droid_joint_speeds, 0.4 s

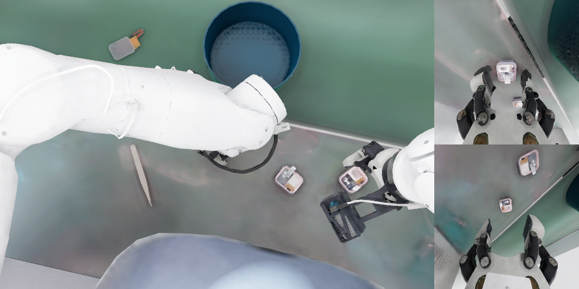R joints 18 -31 -30 -115 -68 -57 22, 355 -207 95, 6 17 -98, 73 66 16, 72. L joints -8 -85 34 -82 -147 40 45, 385 31 14, 6 8 -99, 80 -60 0, 58. Camera 181 8 983, 19 4 -98, 21 -98 0

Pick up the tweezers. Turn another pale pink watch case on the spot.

[0.00, -0.13, -0.02, 0.02, 0.04, 0.00, 0.03, 0.41, -0.09, 0.04, -0.01, -0.10, -0.08, 0.00, 0.05, 0.52]
